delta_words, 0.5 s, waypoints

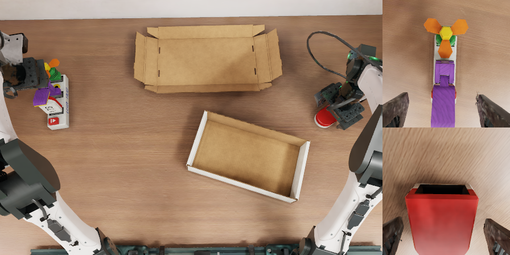R 403 862 363, 2 100 -2, 52 -3 -85, 80. L -421 706 400, -5 93 36, 99 -1 15, 69. Camera 886, -1 94 35, 100 1 0

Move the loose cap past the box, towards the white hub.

R left 6 down 6 near 1 cw 1 tipleft 2 close 1 L tipaway 0 open 1
